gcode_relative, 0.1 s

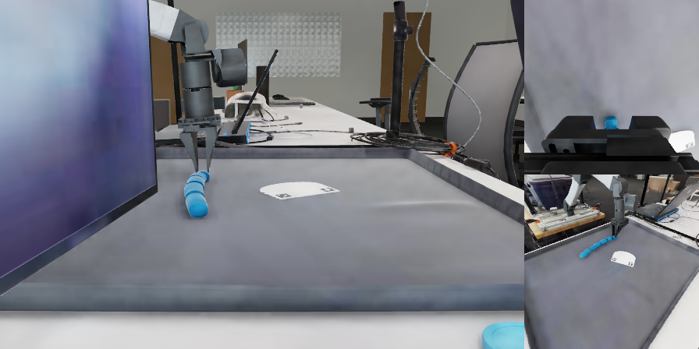R 458 79 30, 8 1 -100, 100 1 8, 18. Camera 572 -838 193, 0 98 -19, 100 0 0

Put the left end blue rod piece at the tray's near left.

G91 G1 X-0.3 Y0.2 Z-0.8 A0.1 B0.1 C0.0 S20.7
